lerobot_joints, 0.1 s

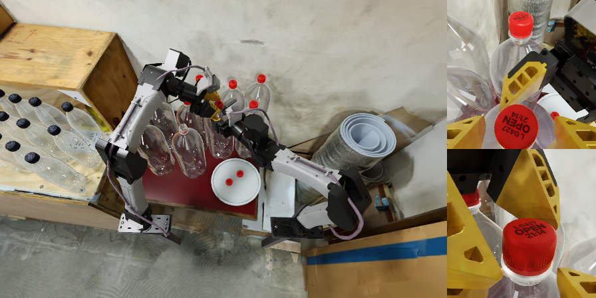R joints 45 82 56 21 5 -4, 341 15 309, 76 65 -9, 65 -75 7, 49. L joints -23 110 125 -71 51 46, 348 24 344, 2 -85 -52, -100 -6 5, 52. Camera -145 -4 913, 49 0 -87, 2 -100 1
{"right_j1.pos": 45.3, "right_j2.pos": 82.5, "right_j3.pos": 56.4, "right_j4.pos": 20.6, "right_j5.pos": 4.7, "right_j6.pos": -4.0, "right_grip.pos": 52, "left_j1.pos": -22.8, "left_j2.pos": 110.0, "left_j3.pos": 125.1, "left_j4.pos": -71.4, "left_j5.pos": 51.2, "left_j6.pos": 45.8, "left_grip.pos": 55}

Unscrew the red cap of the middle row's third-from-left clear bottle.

{"right_j1.pos": 45.0, "right_j2.pos": 82.5, "right_j3.pos": 56.8, "right_j4.pos": 18.7, "right_j5.pos": 3.5, "right_j6.pos": -4.2, "right_grip.pos": 51, "left_j1.pos": -22.2, "left_j2.pos": 115.4, "left_j3.pos": 134.5, "left_j4.pos": -80.2, "left_j5.pos": 55.3, "left_j6.pos": 55.4, "left_grip.pos": 51}
